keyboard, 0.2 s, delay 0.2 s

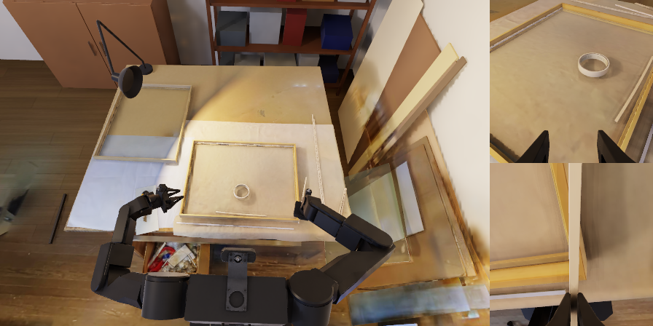R 270 1264 492, -11 99 2, 96 11 -24, 4. L -287 1144 552, 80 35 49, 52 0 -86, 33. Camera 1330, 0 85 53, 100 -1 0

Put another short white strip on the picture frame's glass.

R> a29 w5 q1 j1 x4 L> z2
